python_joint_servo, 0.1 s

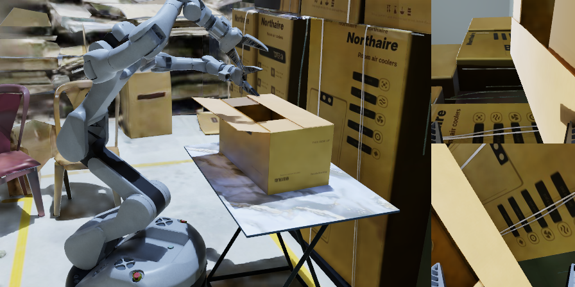R joints 60 -27 -65 -117 57 -79 23, 528 143 509, 59 51 -62, 74 -4 67, 119. L joints 108 61 -60 -82 20 -61 1, 464 473 339, 86 -50 -8, -8 4 -100, 119. Camera 1021 -1668 825, -32 88 -34, 94 34 0
right.servo_j([1.048, -0.476, -1.142, -2.043, 0.996, -1.385, 0.394])
right.gripper.move(0.119)
left.servo_j([1.877, 1.073, -1.042, -1.434, 0.346, -1.073, 0.021])
left.gripper.move(0.119)

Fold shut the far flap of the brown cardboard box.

right.servo_j([1.111, -0.500, -1.212, -2.035, 1.102, -1.324, 0.317])
right.gripper.move(0.120)
left.servo_j([1.859, 1.070, -1.020, -1.420, 0.376, -1.081, 0.047])
